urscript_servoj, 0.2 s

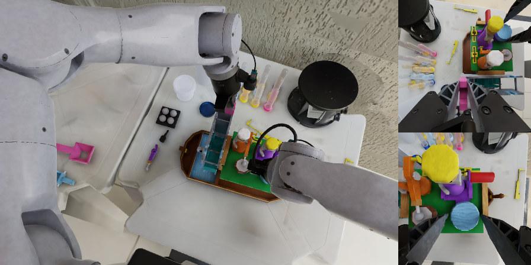R joints -4 -44 -24 -122 145 6 -67, 338 -105 180, 25 0 -97, 3 -100 0, 63. L joints -12 -63 32 -79 -56 34 -48, 466 54 240, 0 -26 -97, -100 -5 1, 14. Camera 100 12 897, 37 13 -92, 34 -94 0
servoj([-0.0650, -0.7634, -0.4159, -2.1313, 2.5336, 0.1060, -1.1668]) # right
rq_move(62) # right
servoj([-0.2098, -1.1079, 0.5592, -1.3743, -0.9841, 0.6009, -0.8401]) # left
rq_move(211) # left

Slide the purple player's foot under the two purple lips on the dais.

servoj([-0.0202, -0.7357, -0.3883, -2.1900, 2.5913, 0.1161, -1.2135]) # right
rq_move(42) # right
rq_move(255) # left
